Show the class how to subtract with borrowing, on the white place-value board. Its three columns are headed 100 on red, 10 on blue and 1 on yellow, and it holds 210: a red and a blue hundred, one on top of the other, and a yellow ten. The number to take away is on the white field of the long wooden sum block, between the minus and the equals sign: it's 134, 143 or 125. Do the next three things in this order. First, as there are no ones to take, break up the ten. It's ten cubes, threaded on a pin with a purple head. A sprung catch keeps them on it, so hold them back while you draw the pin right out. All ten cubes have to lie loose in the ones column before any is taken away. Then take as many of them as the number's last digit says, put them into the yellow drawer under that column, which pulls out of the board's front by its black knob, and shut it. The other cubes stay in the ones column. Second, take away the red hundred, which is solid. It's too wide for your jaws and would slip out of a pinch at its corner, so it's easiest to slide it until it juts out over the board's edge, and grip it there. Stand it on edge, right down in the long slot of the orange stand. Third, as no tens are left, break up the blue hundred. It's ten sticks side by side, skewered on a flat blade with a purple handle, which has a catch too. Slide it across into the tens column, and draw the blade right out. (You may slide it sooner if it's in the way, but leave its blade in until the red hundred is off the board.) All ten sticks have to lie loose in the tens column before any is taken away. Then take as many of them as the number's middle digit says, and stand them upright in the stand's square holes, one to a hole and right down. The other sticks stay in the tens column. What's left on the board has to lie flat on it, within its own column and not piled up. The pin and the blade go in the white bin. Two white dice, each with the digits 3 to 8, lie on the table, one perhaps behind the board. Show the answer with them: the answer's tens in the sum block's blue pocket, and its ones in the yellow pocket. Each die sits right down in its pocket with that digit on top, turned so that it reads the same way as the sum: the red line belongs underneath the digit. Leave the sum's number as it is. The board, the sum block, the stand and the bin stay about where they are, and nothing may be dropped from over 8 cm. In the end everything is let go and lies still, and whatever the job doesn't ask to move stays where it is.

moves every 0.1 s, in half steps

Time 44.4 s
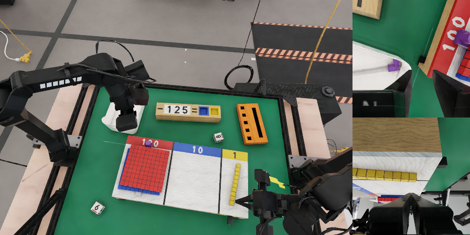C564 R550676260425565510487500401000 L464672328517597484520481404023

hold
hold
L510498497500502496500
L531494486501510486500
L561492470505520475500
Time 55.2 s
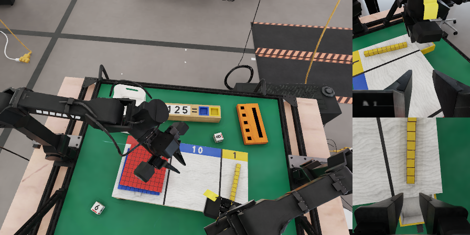C564 R549680258506599515596499471025 L506649279567556451442498418023

R513500559
R505500509
hold
hold
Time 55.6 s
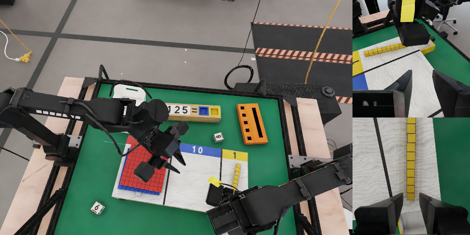C564 R550680262506599516595499470025 L506649279567556451442498418023

hold
hold
R498512501
R497532499
R502540499
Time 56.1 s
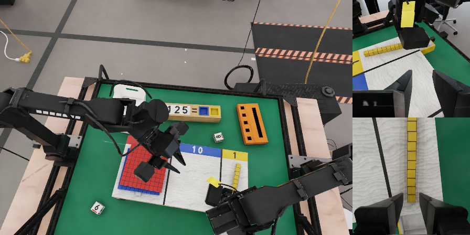C564 R550683262506599515595499470025 L506649279567556451442498418023

R502524499
R501506502
hold
hold
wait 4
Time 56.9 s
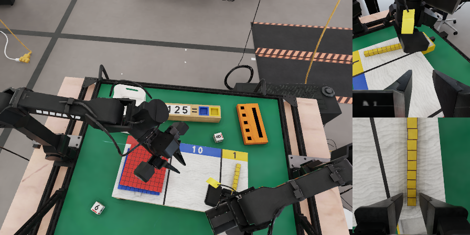C564 R550685262505599515595499470025 L506649279567556451442498418023

R500500500500500500474
R499500498500500500474
R500500500500500500486
R500502500500500500487
R500502500500500500487
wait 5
R500484500
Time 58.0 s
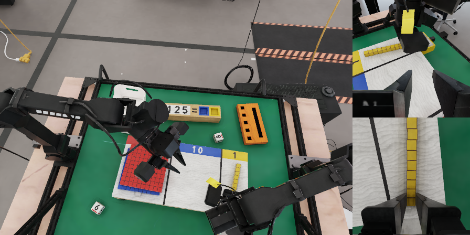C564 R550685262505599515595499470013 L506649279567556451442498418023

R500468500
R499474498
R498488501
hold
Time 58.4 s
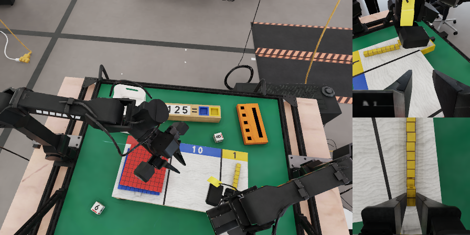C564 R550681262506599516595499470013 L506649279567556451442498418023

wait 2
R488500473500494500490
R469506417500482500490
R462512369500470500490
R474514383498474501490
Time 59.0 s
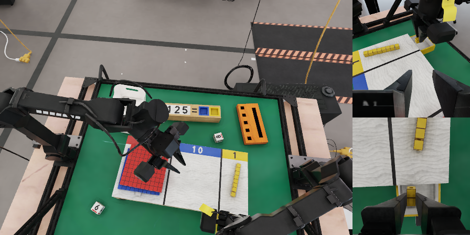C564 R545683245504599516599499483014 L506649279567556451442498418023

R490508442498488501490
R497502490
hold
hold
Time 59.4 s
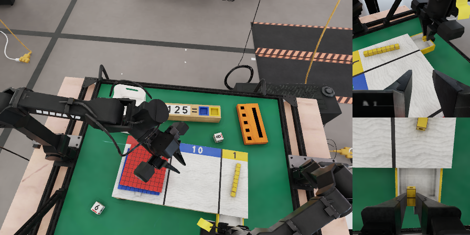C564 R544684240503599515599499486014 L506649279567556451442498418023

hold
R500520500
R499556498
R501568502
R501540502
